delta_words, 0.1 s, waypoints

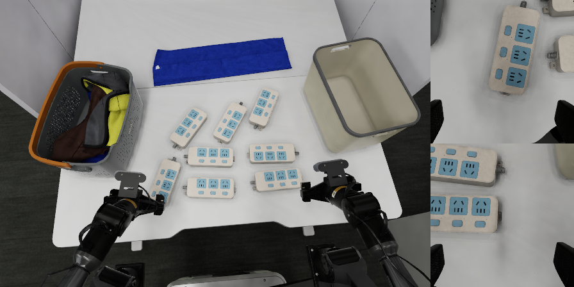R 300 841 205, -6 89 46, 99 0 13, 99. L -228 833 164, 2 92 40, 99 3 -12, 99. Camera 1004, -2 93 37, 100 2 0

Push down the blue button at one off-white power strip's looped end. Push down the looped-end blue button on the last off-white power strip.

R down 1 open 1 L left 16 up 2 near 11 tipaway 2 tipright 1 open 1
